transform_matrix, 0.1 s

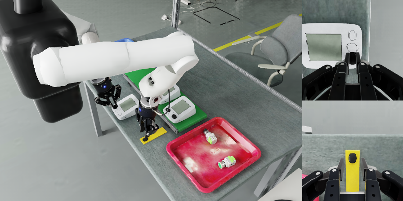R 257 -191 53, -13 0 -99, -4 100 0, 34. L 218 24 49, 24 -13 -96, -97 -1 -24, 15. Camera -60 -775 870, 37 62 -69, 86 -52 0
right matrix: -0.990 -0.038 -0.134 0.257 -0.038 0.999 -0.001 -0.191 0.134 0.004 -0.991 0.053; gripper: 0.034
left matrix: -0.020 -0.971 0.240 0.218 -0.991 -0.013 -0.135 0.024 0.134 -0.241 -0.961 0.049; gripper: 0.015

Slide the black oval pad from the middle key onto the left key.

right gripper: 0.035
left matrix: -0.020 -0.970 0.241 0.219 -0.991 -0.013 -0.133 0.032 0.132 -0.242 -0.961 0.049; gripper: 0.011
